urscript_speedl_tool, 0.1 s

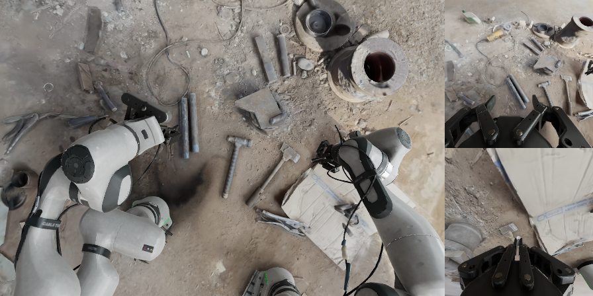R 391 1055 39, -40 90 -15, 34 0 -94, 8. L -168 778 148, 25 88 40, 88 -3 -48, 89. Camera 1172, 1 100 8, 100 -1 0

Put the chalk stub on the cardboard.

speedl(in_tool([-0.031, 0.249, 0.043, -0.16, -0.01, -0.31]), a=5) # right
rq_move(255) # right
speedl(in_tool([0.000, 0.000, 0.000, 0.00, 0.00, 0.00]), a=5) # left
rq_move(1) # left
